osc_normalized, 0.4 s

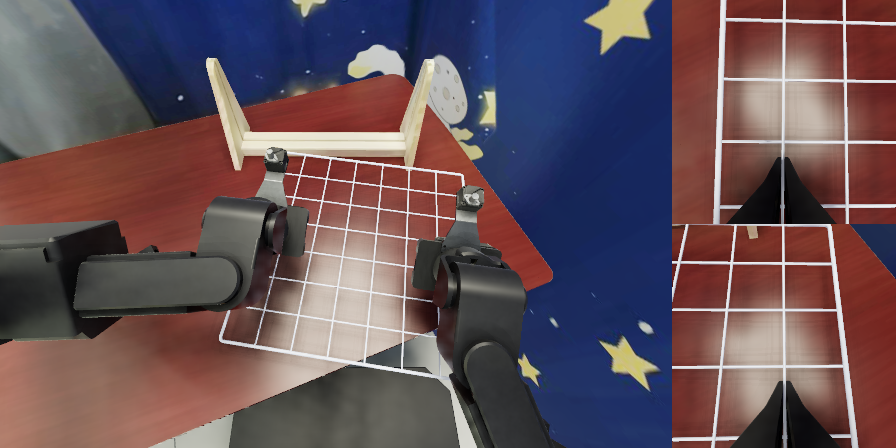R 418 -140 51, 64 -11 -76, -16 -99 0, 2. L 458 106 56, 48 -8 -88, -15 -99 0, 2. Base. Camera 219 24 476, 51 -1 -86, -1 -100 0

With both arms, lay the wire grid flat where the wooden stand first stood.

[0.000, 0.000, 0.000, 0.000, 0.000, 0.000, 1.00, 0.000, 0.000, 0.000, 0.000, 0.000, 0.000, 1.00, -0.035, 0.011, 0.066]
